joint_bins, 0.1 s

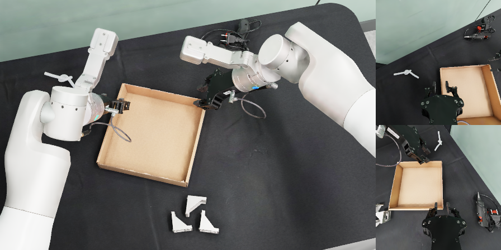R joints 82 22 -103 -47 58 23 42, 602 -82 69, 24 53 -81, 91 -42 -1, 31. L joints -54 17 43 -60 -36 64 -5, 630 117 72, 47 -23 -85, -45 -89 -1, 33. Camera 173 42 976, 37 -8 -92, -21 -98 0

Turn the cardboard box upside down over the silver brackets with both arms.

128 128 128 129 128 128 128 114 127 128 128 129 128 128 127 117
